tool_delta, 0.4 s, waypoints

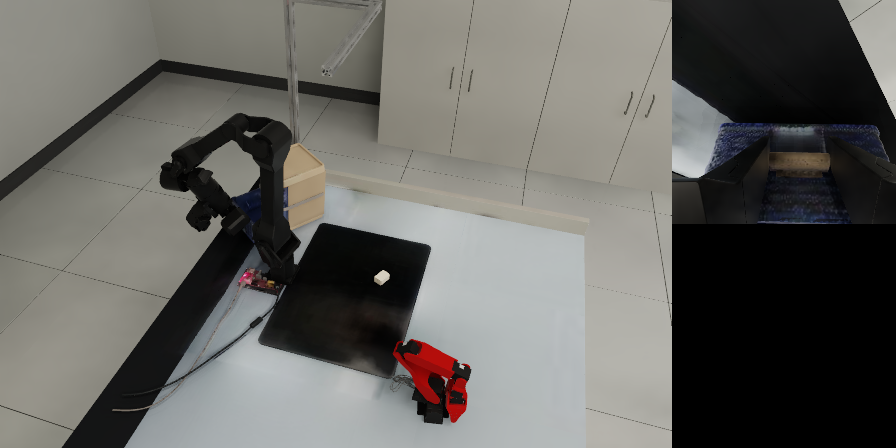R -246 940 1123, 37 90 23, -56 2 83, 33. Camera 986, 0 64 76, 100 0 0

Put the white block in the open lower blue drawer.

R497500463495509506520
